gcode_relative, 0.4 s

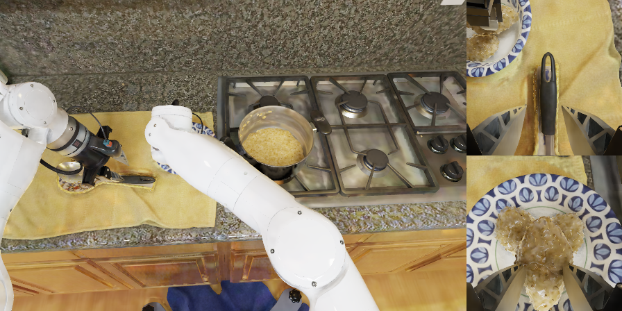R 651 63 53, 45 -1 -89, -7 -100 -3, 32. L 586 224 86, 8 -33 -94, -97 21 -16, 40. Camera 171 -8 770, 54 -7 -84, -10 -99 2

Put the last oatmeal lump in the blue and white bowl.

T1 G91 G1 X0.4 Y-0.1 Z-12.4 A0.0 B0.0 C0.0 S0.0
T2 G91 G1 X0.0 Y0.0 Z0.0 A0.0 B0.0 C0.0 S39.5
